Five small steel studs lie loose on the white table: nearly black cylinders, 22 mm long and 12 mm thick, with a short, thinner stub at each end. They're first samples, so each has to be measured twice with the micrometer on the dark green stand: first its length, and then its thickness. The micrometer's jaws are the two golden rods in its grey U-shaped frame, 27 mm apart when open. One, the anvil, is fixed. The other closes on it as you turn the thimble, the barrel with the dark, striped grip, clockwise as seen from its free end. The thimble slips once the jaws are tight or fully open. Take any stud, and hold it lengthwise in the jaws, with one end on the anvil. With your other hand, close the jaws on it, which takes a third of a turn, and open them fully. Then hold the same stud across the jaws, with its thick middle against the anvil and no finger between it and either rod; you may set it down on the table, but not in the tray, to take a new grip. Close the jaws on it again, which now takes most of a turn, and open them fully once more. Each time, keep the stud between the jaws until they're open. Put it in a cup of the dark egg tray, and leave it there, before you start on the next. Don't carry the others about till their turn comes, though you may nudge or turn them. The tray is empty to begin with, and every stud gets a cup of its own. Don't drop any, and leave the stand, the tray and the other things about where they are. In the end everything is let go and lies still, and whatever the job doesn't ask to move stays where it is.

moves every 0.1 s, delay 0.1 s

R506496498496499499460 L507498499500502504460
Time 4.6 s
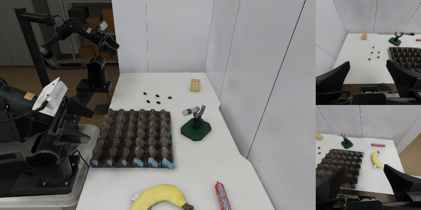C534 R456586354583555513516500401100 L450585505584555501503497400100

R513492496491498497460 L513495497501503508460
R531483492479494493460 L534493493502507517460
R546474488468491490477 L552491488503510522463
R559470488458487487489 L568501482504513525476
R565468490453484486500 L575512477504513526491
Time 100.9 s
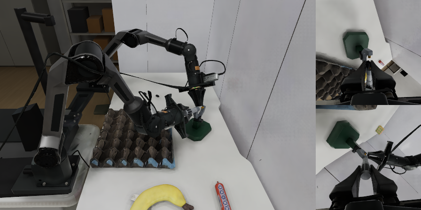C534 R530613408564530571464431563024 L545620426518583447575454453011

L500496500
L500497500
hold
hold
hold
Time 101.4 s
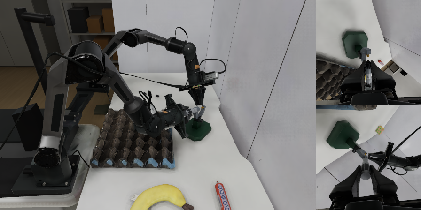C534 R530613408564530571464431563024 L545619426519583447575453453011

hold
L501505497
L503510494
L504512493
L503515493
L503514496
L503511497
L504509499
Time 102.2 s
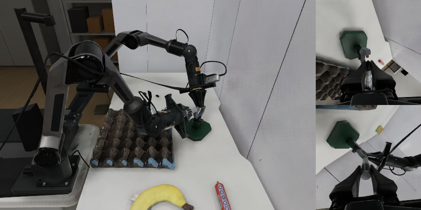C534 R530613408564530571464431563024 L546620424518583447574453452011

L504509500
R500500500516507519500 L504509502
R500500500532514536500 L505510503
R500500500545520550500 L504510503
R500500499550522555500 L503509503
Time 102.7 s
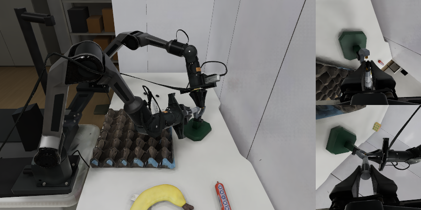C534 R530613408564531571485415550024 L547621424519582446574452452011

R500500499551523557500 L503508503
R500500500552523557500 L503507502
R500500500552523557500 L502507502
R499501500551523557500 L502506502
R499501500552523557500 L502503502
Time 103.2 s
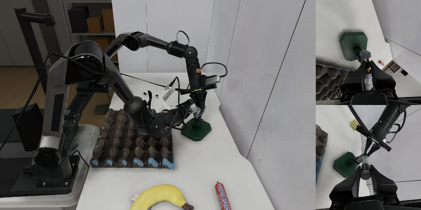C534 R530613407564531571560422480024 L547622424518583447574453452011

R500501500552523557500 L502502501
R500501500552523557500
R499501499552524557500
R499501499536517539500
R500501499520509521500
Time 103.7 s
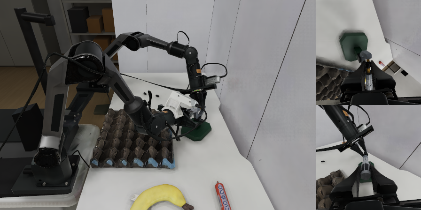C534 R531613407564531571572511431024 L547623424518583447574453452011

R500501499507504508500
R499501499504502504500
R499501499503502503500
R500501499502502502500
R500501499502502502500
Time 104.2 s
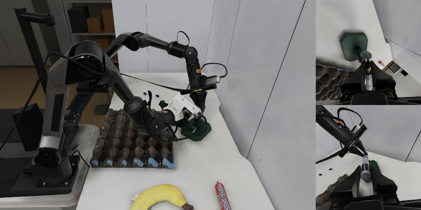C534 R531613407564531571566525430024 L547623424518583447574453452011

hold
hold
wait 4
R499501499485494483500
R499501499469487465500
R500501499456481451500
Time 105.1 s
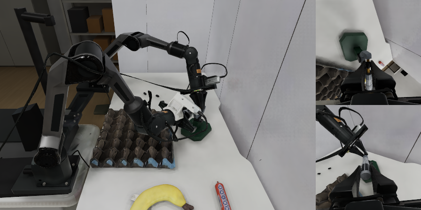C534 R531613407564531571570515430024 L547623424518583447574453453011

R500501499452479446500
R500501499451479445500 L498498501
R500501499451478445500 L498498501
R500501499450478445500 L498498501
R500501499450478445500 L498498501
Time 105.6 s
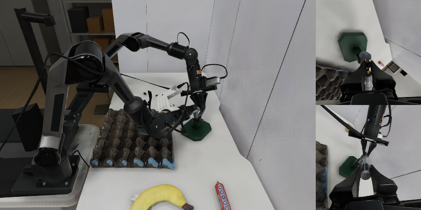C534 R530613407564531571563427475024 L547623423519582446574452453011

R499501500450478444500 L498498501
R500500500450478444500 L498498501
R500500500450478444500 L498498501
R500500499450478445500 L498498501
R500500499466485463500 L497497500
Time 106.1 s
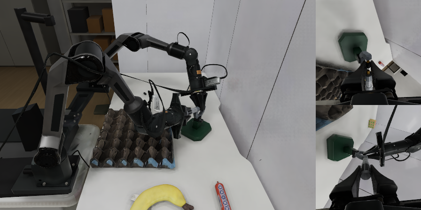C534 R530613408564531571489413547024 L547624424518583447574453453011

R500500499482492480500 L496495499
R500500499494498494500 L494488505
R500500499498499498500 L493482512
L488492530508497505490
L483504545517495510490
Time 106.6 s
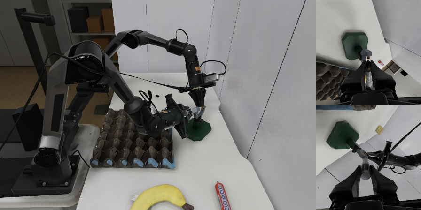C534 R530613408564530571465430562024 L546620427519583448575453452011

L479522556523492513490
L478535561525491515490
L479541557523491513490
L481542552521492511490
L483541543518493509490
